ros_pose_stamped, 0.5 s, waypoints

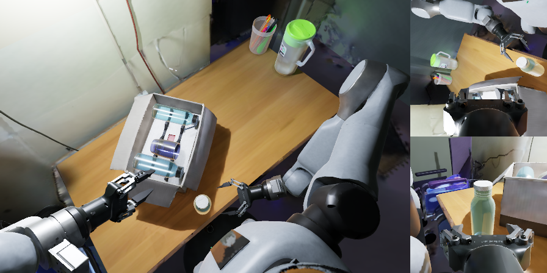R 183 -88 125, 46 79 -41, 87 -50 0, 92. L 311 50 434, 8 -77 -64, -39 56 -73, 57. Camera 147 11 963, 30 -25 -92, -63 -77 0
right_pose: {position: {x: 0.1828, y: -0.0878, z: 0.1249}, orientation: {x: -0.727, y: -0.420, z: -0.471, w: 0.269}}
right_gripper: {position: 0.0919}
left_pose: {position: {x: 0.3113, y: 0.0505, z: 0.4337}, orientation: {x: 0.198, y: -0.883, z: 0.424, w: 0.049}}
left_gripper: {position: 0.0570}

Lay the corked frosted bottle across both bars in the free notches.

right_pose: {position: {x: 0.2149, y: -0.0299, z: 0.0949}, orientation: {x: -0.728, y: -0.419, z: -0.470, w: 0.269}}
right_gripper: {position: 0.0917}
left_pose: {position: {x: 0.3114, y: 0.0502, z: 0.4339}, orientation: {x: 0.198, y: -0.883, z: 0.423, w: 0.049}}
